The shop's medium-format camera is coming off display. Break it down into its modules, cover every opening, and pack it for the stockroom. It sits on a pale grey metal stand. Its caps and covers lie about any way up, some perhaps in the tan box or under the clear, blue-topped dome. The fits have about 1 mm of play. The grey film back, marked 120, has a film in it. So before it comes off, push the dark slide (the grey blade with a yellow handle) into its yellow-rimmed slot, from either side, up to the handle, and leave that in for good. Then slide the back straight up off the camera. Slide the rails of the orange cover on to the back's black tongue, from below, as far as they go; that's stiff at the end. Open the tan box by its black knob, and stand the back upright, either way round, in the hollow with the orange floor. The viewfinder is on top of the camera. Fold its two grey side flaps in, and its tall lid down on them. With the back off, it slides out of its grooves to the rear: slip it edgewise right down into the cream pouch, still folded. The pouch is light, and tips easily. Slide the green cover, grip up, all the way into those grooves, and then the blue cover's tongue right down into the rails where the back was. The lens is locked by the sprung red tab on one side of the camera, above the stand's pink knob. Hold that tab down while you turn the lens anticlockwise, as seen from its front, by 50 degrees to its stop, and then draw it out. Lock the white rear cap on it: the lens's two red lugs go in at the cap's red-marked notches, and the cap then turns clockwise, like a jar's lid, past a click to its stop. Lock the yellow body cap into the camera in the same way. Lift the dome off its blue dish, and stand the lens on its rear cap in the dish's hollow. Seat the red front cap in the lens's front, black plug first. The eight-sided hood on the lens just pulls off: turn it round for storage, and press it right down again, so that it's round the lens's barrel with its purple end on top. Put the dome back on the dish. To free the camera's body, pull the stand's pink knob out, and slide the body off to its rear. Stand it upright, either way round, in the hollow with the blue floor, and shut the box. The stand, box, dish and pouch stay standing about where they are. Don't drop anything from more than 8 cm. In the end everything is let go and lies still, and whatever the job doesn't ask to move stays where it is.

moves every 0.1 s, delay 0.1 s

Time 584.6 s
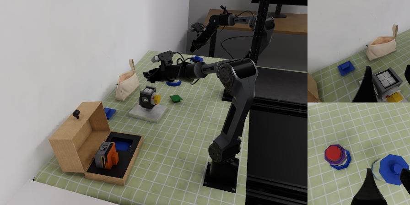C531 R563647630462584539568497573048 L500627517437527573577505564050

R513513508496505498500 L500486468487510506500
R513513507496505499500 L501491464485508506500
R512512506497505499500 L501493465486506505500
R511511505497504499500 L502497463485503503500
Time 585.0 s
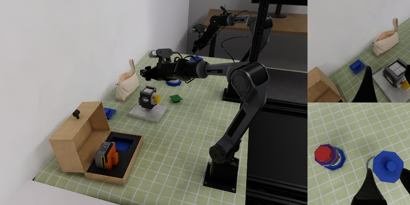C531 R567649633465585539573498569048 L498623506442532575581521554050

R510511505497504499500 L502500460484501502500
R510511504497504499500 L502500461485500501500
R509511503497504499500 L502501460485499501500
R508510503497503499500 L502503458485498500500
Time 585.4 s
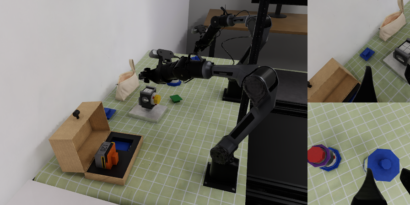C531 R570651635467586539576499565048 L498623492442543569581534548050

R508509502497503499500 L503504459485497500500
R507509502497503499500 L504504459485496500500
R506508501498503499500 L505504458485496499500
R506508501498502500500 L505504458486495498500
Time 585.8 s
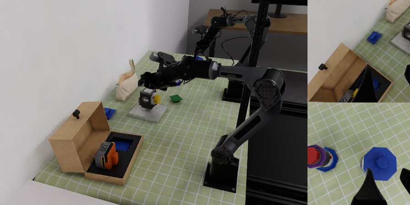C531 R572653637469587539578499563048 L498624478439554558579543543050

R506507500498502500500 L507505458486494498500
R506507500498502500500 L508505459487493498500
R504507499 L508505462488493497500
R503507499 L507504472492494497500
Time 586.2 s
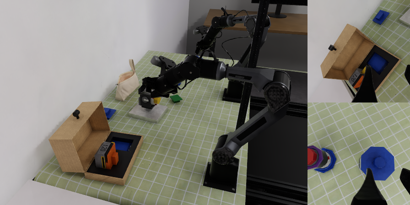C531 R573653638470587539579500561048 L499626464436563544576550541050

R502507498 L507505478494495497500
R502506498 L506503481495495497500
R503506497 L506504483495496497500
R502506497 L506504485496496497500
